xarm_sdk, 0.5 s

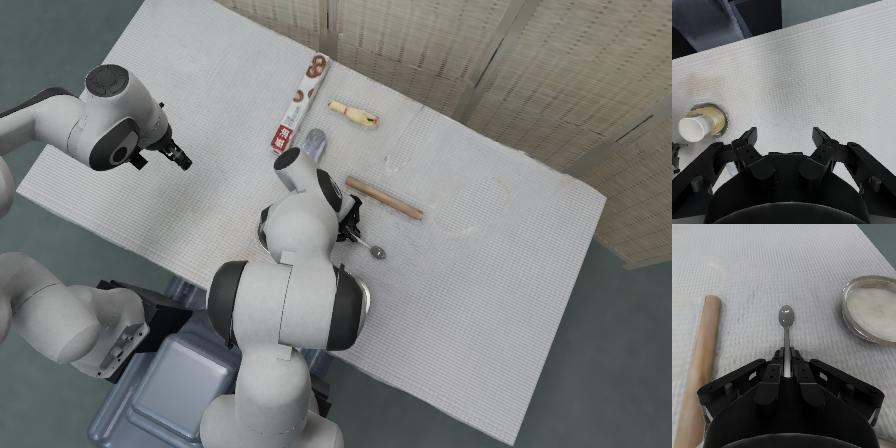R 462 -191 23, -8 -56 -82, -99 15 0, 8. L 400 256 212, 0 0 -100, 22 98 0, 85. Camera 199 -273 1271, 21 11 -97, 46 -89 0
right.set_servo_cartesian([461.7, -191.4, 22.7, -179.9, -34.8, -98.7])
right.set_gripper_position(82)
left.set_servo_cartesian([399.7, 256.5, 212.0, -179.7, -0.1, 167.3])
left.set_gripper_position(850)

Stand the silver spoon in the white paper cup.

right.set_servo_cartesian([460.2, -193.5, 31.0, -180.4, -35.1, -98.8])
right.set_gripper_position(1)
left.set_servo_cartesian([399.7, 256.6, 212.0, -179.8, -0.2, 167.3])
